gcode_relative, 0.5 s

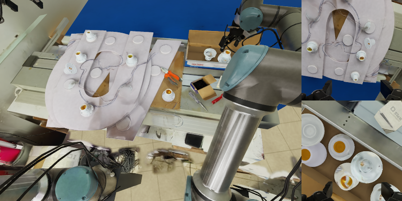R 801 -293 96, 0 0 -100, -52 85 0, 88. L 521 526 484, 41 9 -91, -22 98 0, 88. Camera 78 -7 752, 44 15 -89, 17 -98 -8

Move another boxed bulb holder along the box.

T1 G91 G1 X1.1 Y25.1 Z-0.7 A0.0 B-0.1 C1.6 S87.2
